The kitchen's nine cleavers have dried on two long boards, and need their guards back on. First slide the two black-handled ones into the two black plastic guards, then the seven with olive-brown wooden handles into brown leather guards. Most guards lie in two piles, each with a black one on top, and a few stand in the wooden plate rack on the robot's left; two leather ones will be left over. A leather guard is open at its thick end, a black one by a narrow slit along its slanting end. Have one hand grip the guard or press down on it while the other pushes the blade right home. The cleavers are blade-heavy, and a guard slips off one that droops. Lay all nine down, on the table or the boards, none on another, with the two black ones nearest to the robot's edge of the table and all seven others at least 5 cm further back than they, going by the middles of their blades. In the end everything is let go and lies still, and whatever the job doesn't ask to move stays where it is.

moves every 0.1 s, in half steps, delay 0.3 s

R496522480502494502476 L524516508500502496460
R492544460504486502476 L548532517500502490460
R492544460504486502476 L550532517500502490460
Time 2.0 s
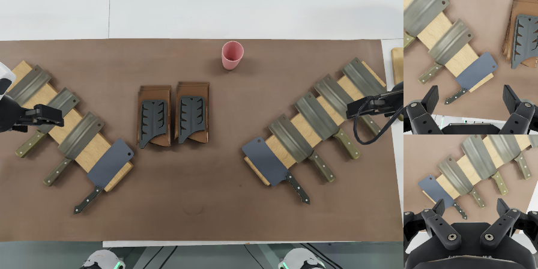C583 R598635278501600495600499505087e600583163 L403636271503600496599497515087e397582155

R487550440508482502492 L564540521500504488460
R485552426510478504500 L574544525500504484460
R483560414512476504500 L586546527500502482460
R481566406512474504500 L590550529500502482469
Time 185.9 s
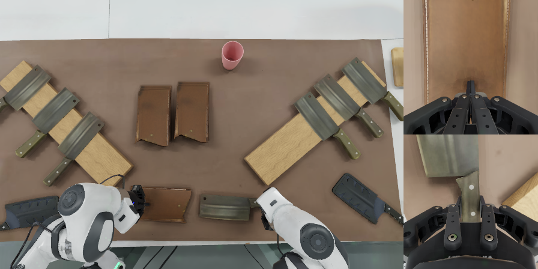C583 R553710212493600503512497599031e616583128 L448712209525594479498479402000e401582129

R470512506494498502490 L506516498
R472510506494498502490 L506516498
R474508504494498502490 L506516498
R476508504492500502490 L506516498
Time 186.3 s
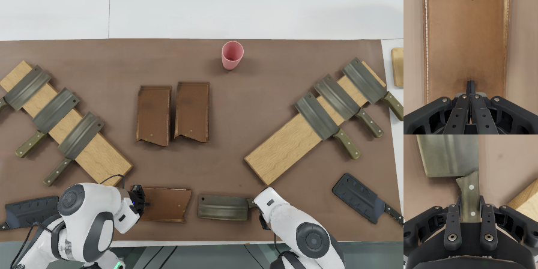C583 R552711212493600503511498599031e615582129 L448712209525594479498479402000e401582129

R476508504492500502490 L506516498
R476508504492500502490 L506516498
R476508504492500502490 L506516498
R476508504492500502490 L506516498
R480510504494498502490 L506516498
R488510504494498500490 L506516498
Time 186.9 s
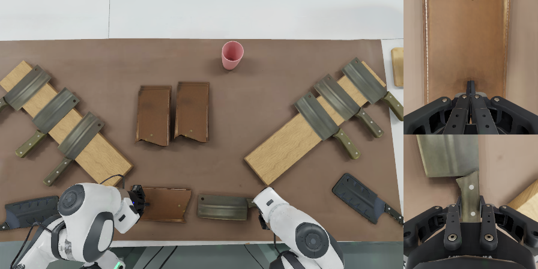C583 R551711212493600503512498599031e614582130 L448712209525594479498479402000e401582129

R496510502 L506516498
R500506502 L506516498
R502504500 L506516498
R502502498 L506516498
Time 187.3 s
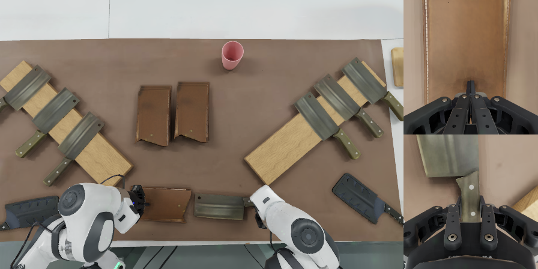C583 R548712213492600501512500599031e613581132 L448712209525595479498479402000e401582129

R504502498 L506516498
R504502498 L506516498
R504502498 L506516498
R504502498 L506516498
R504502498 L506516498
R504502498 L506516498
R504502498 L506516498
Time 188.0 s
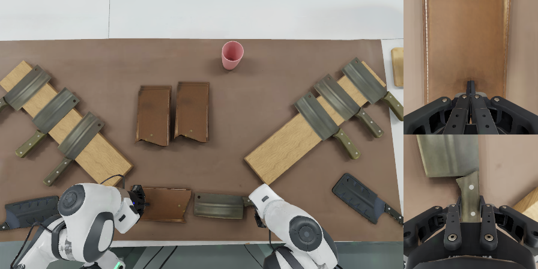C583 R548712213492600501512500599031e612581133 L448712209525595479498479402000e401582129

R502502498 L506516498
R502502496 L506516498
R500502496 L506516498
R500502496 L506516498
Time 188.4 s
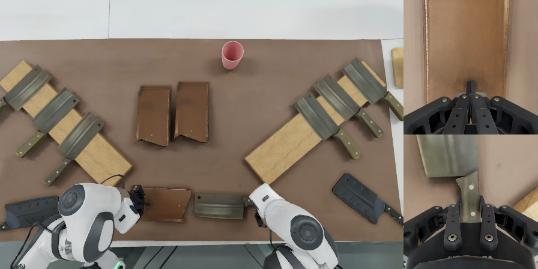C583 R549712213492600500511501599031e612581133 L448712209525595479498479402000e401582129

R496504496 L502516498
R492504496500500502490 L500514500
R482504496 L500514500
R476504498 L500514500
R470504502 L500514500
R466504504 L500514500
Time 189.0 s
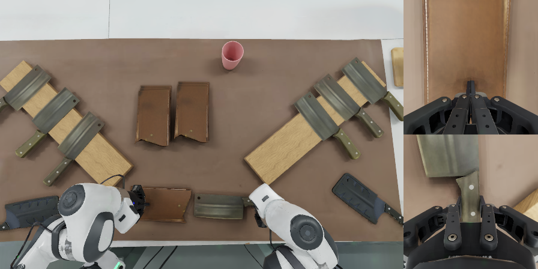C583 R548712213491600500511501599031e612581134 L448712209525595479498479402000e401582129

R462504506 L500514500
R460504506 L500514500
R458504505 L500514500
R458504505 L500514500
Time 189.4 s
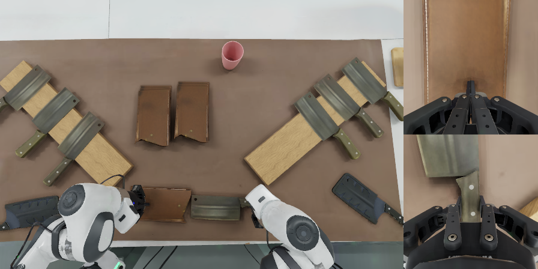C583 R544712212490600499509501600031e610581136 L448712209525595479498479402000e401582129

R458504505 L500514500
R460504504 L500514500
R464504502 L500514500
R468504502 L500514500
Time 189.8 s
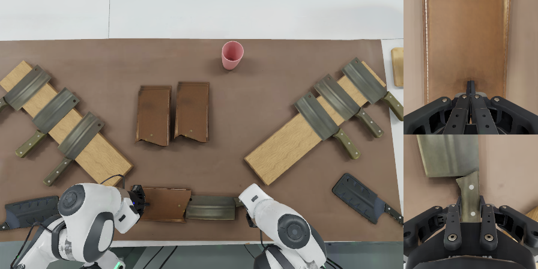C583 R539713213490600499509502600031e607580139 L448712209525595479498479402000e401582129

R470502502 L500514500
R472502502 L500514500
R472502502 L500514500
R474502502 L500514500
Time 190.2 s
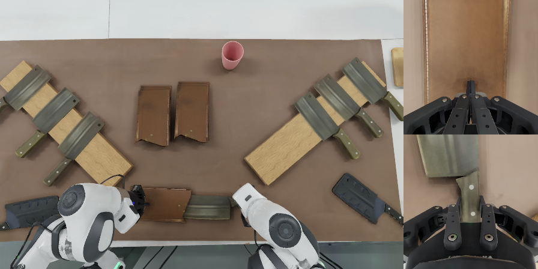C583 R535713213491600499509502600031e605580141 L448712209525595479498479402000e401582129

R480502500 L500514500
R484502500 L500514500
R488500500 L500514500
R490500500 L500514500
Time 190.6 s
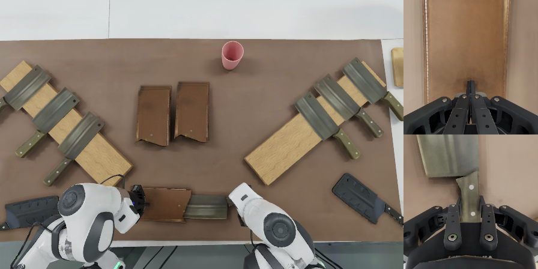C583 R533713213491600499509502600031e604580142 L448712209525595479498479402000e401582129

R490500500 L500514500
R490500500 L500514500
R490500500 L500514500
R490500500 L500514500
R490500500 L500514500
R492500500 L500514500
R496500500 L500514500
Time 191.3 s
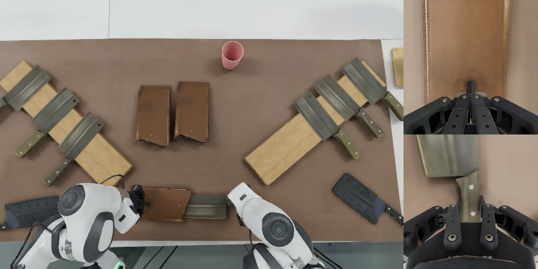C583 R533713213491600499509502600031e603580142 L448712209525595479498479402000e401582129

L500514500
L500514500
R502500504 L500514500
R502500504 L500514500
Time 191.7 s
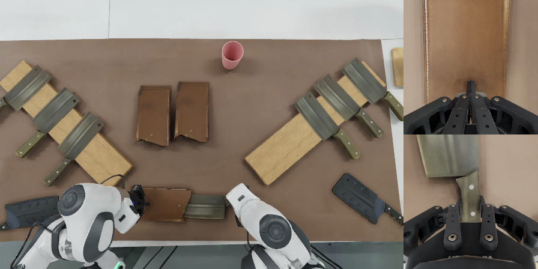C583 R531713213491600500511501599031e602580143 L448712209525595479498479402000e401582129

R504500504 L500514500
R504500502 L500514500
R504500502 L500514500
R504500502 L500514500
R504500502 L500514500
R486500502 L500514500
R468502504 L500514500
R444502505 L500514500
R424506505 L500514500
R412508503 L500514500
R406510503 L500514500
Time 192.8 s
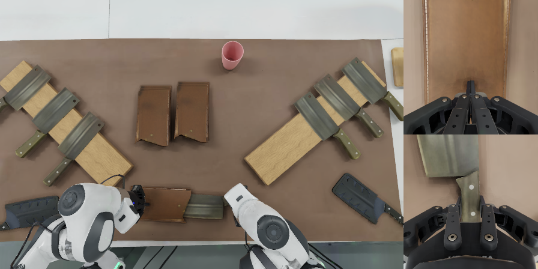C583 R528713213491600501511500599031e600580144 L448712209525595479498479402000e401582129

R406510505 L500514500
R408508505 L500514500
R412508507 L500514500
R416506505 L500514500
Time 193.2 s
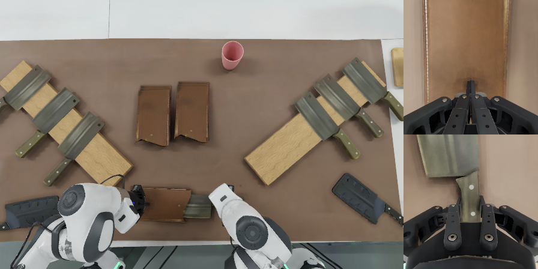C583 R515713213491600501511500599031e593581149 L448712209525595479498479402000e401582129

R442504505 L500514500
R452504505 L500514500
R460502504 L500514500
R472500502 L500514500
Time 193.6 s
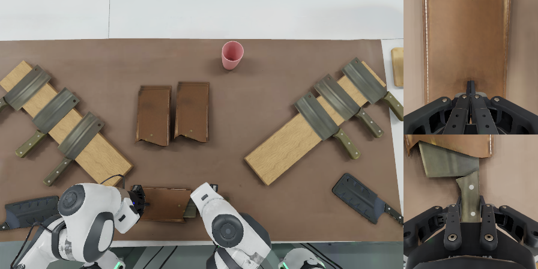C583 R502714214490599501511500599031e586582154 L448712209525595479498479402000e401582129

R474500500 L500514500
R476500500 L500514500
R484500502 L500514500
R486500502 L500514500
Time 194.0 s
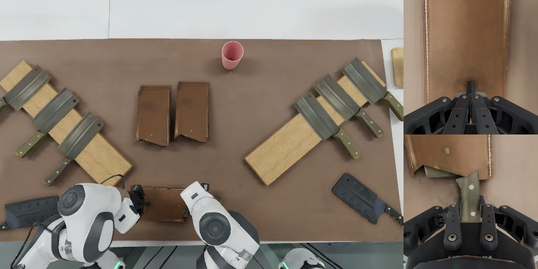C583 R496715214489599500512501599031e582584156 L448712209525595479498479402000e401582129

R486500502 L500514500
R484500502 L500514500
R480500502 L500514500
R476500502 L500514498
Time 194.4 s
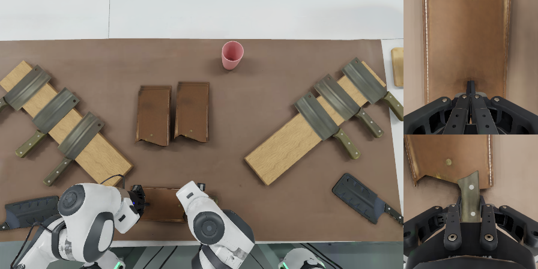C583 R494715214489599500512501599032e580584158 L448712209525595479498479402000e401582129

R472500502 L500514498
R476500500 L500514498
R478500500 L500514498
R486498500 L500514498
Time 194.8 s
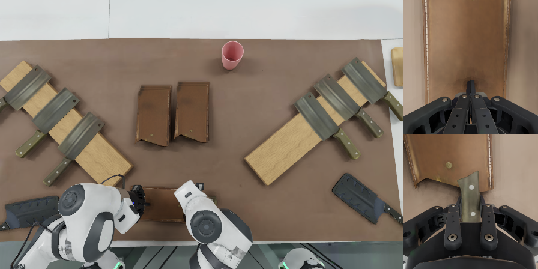C583 R492715215490599500512502599032e579585158 L448712209525595479498479402000e401582129

R486498500 L500514498
R486498500 L500514498
R486498500 L500514498
R486498500 L500514498
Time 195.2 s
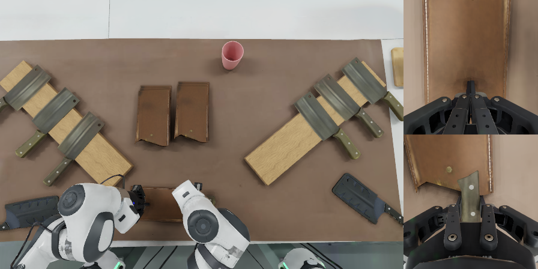C583 R492715215490599499512502599031e579585159 L448712209525595479498479402000e401582129

R486498500 L500514498
R486500500 L500514498
R486500500 L500514498
R486500500 L500514498
R486500500 L500514498
R486500500 L500514498
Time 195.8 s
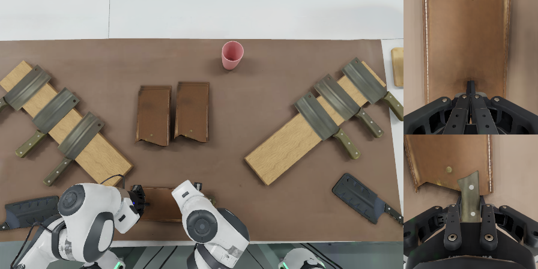C583 R492715215491600499512502599031e578585159 L448712209525595479498479402000e401582129

R492500500 L500500498
R498500502498500500490 L500486500
L500472500
L500458500
L498444500
L492432502
R500494498508500500490 L472416510502494502500
R502486496516500498490 L450404519502490506500
R504482496522498498490 L440406521502488508500
R506476496528498498490 L420416523502484512540
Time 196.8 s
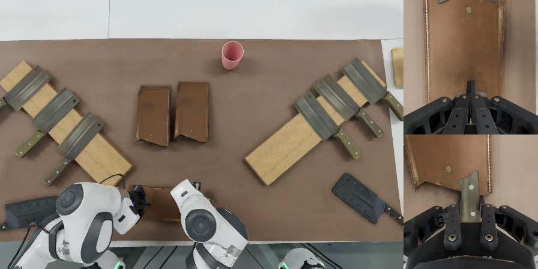C583 R490715215490600500512502599031e578585159 L449707210527594478496479402000e400582126

R512470494532498500490 L408430523504478514540
R518468492534498500490 L396438525504474516540
R524472490524498500490 L416452515502480514540
R526470488524498500490 L416452513500480514537
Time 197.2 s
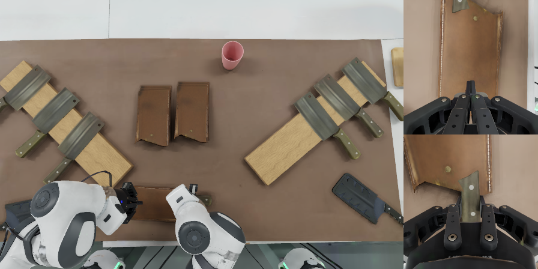C583 R488713216492599511511490599031e578585158 L442697214529594482503480402014e399583120

R526468490528496500490 L410452515500478516525
R526466490532496500490 L400448519500474516513
R526464484536496502490 L392444521502472516500
R526462482538496502490 L390442521502470516500
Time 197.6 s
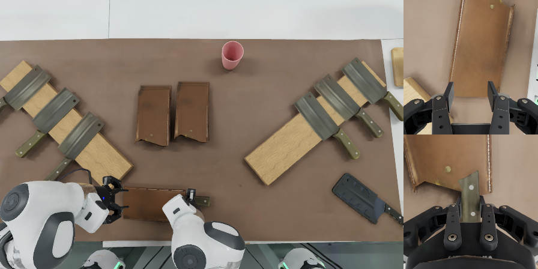C583 R487710215493597525511476596031e580584155 L431692219528595487515482403062e400584116

R526466482532496500490 L406448513500476516500
R526464480534496500490 L408448511500476516500
R524458482538496498490 L408448511500474518500
R524454480542496497490 L408450511500476516500
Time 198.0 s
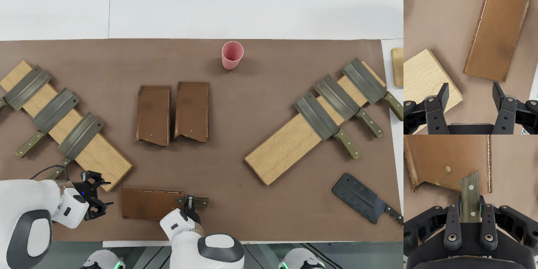C583 R486708214492592539510462592031e581583153 L420687224528596492526485405063e401585114

R524454478544496497490 L412450507498476516500
R526456478544494497490 L424456503498480514500
R526456480544494499490 L436460499496484514500
R526458482540494500490 L452468493496488512500
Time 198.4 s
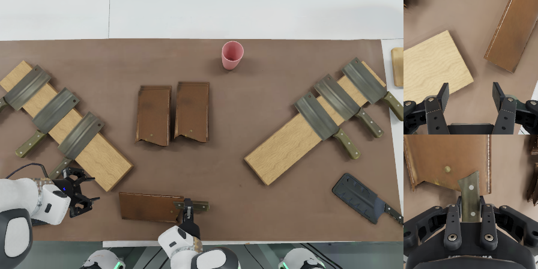C583 R486704211493582557509444582031e582583150 L409682228525597497537488408063e402585114

R524458484538496500490 L462474488496492512500
R524460484538496500490 L468478484496494512500
R522460484538496500490 L470480484494494512500
R520462486538494500490 L470480484494494512500
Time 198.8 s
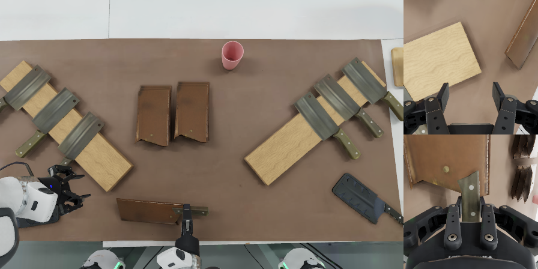C583 R485701208493572569508432573031e582582148 L406681229525597499541489409063e403585114

R518466488536494500490 L470480484494494512500
R514466496526496506490 L470480484496494512500
R512466502518496512490 L472480484496496512500
R510464508512496516490 L472480484496496512500
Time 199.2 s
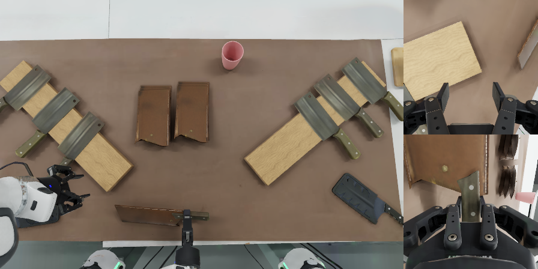C583 R486698205493561579506421561031e582582146 L406681229525597499541489410063e403585114

R512462510510496518490 L472480484496496512500
R514458508510496520490 L472480484496496512500
R516458506508496518490 L472480484496496512500
R520456506508494518490 L476480486496496510500
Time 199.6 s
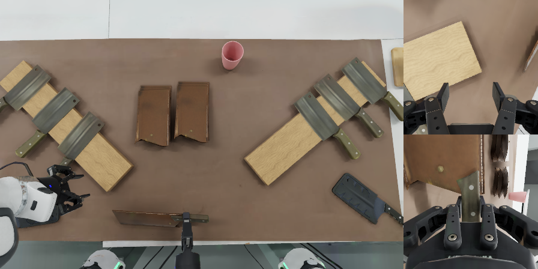C583 R485696205491557582511419557031e582582145 L406681229525597499541489410063e403585114

R520454506508494518490 L482484490498496506500
R522458508508494516490 L490492494
R524464510508496512490 L494498496
R524470510506496508490 L496502496
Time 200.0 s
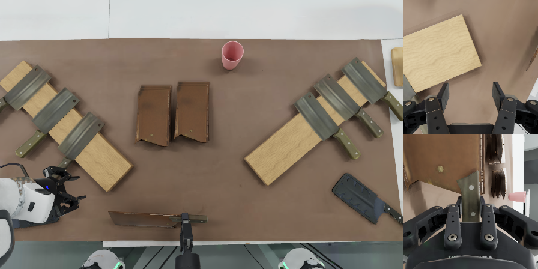C583 R484694204487555583517419556031e583582144 L403678228521598498543489410063e403586113

R522474510506494506490 L496502496
R522476510506494504490 L496502496
R522476510506494504490 L496502498
R522474510506496504490 L496502498
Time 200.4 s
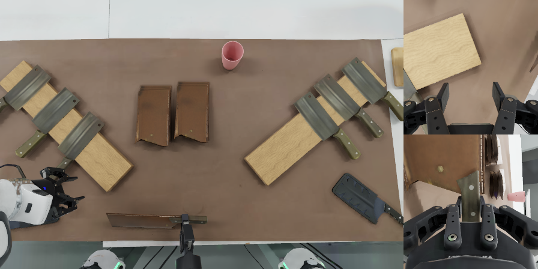C583 R484692204486554583520420556031e585582143 L403678228520598498544489411063e404586112

R522474510506494504490
R522474510506496504490
R522474510506496504490
R522474512506496504490
R522474512506496504490
R522474510506496504490
R522474510506494504490
R522474510506494504490
R522474510506494504490 L498500500e496500500
R522474510508496504490 L488494502502498502500e486500496
R522474510508496504490 L476488506504494504500e472502490
R520474508506496504490 L464480510506490504500e452502485
R516474508506496504490 L456474519508486504500e432504481
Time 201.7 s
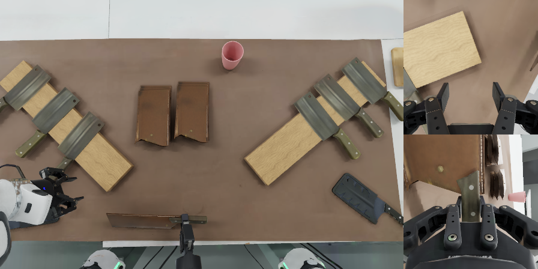C583 R484692204485554583519419556031e585582143 L400678227519598498545489411063e402586112

R514476508504496504490 L446474525512484504500e416506481
R514478508504496504490 L440480531512482504500e404510483
R514478508504496504490 L436488535512480504500e394514487
R514478508506496504490 L436500537512478502500e386518495
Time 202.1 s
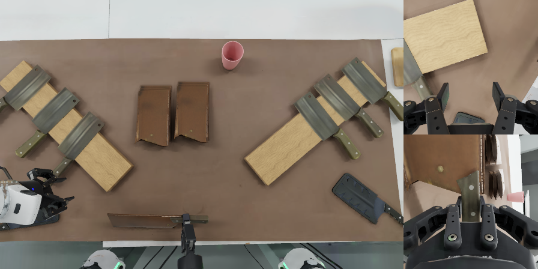C583 R485692204485554583519419556031e586581143 L392675228515599500551492414063e396586110

R514478506506496504490 L438512539512478500500e382522503
R514478506506498504490 L442524541510478498500e382526511
R514478506504498504490 L448534541508478498500e384528519
R514476506504498504490 L456544541506480498500e390530525
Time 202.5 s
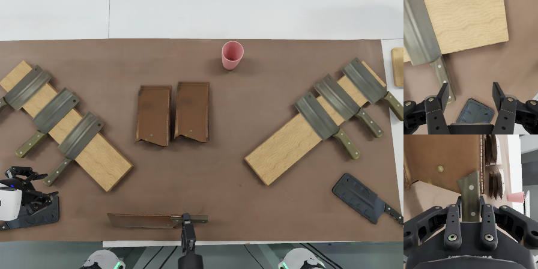C583 R485692205484554583519419556031e586581143 L377677233511599507562499422063e379589110

R512476506504498504490 L466548540504482498500e398530531
R514476506504498504490 L476550536504486496500e410530533
R514478506504498504490 L484544534502488496500e424528531
R514478506504498504490 L490534530504490496500e440524525
